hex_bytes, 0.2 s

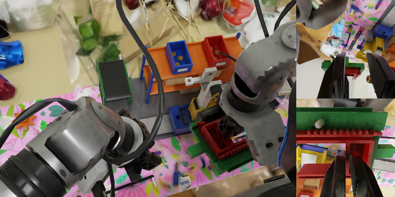R 177 506 196, 5 99 -15, -90 -2 -44, 5. L 55 503 159, 52 85 10, -44 16 88, 27. Camera 715, 9 89 45, 100 -10 0

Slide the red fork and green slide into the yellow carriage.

82B7757EF800800800FFF802805804800800800A71
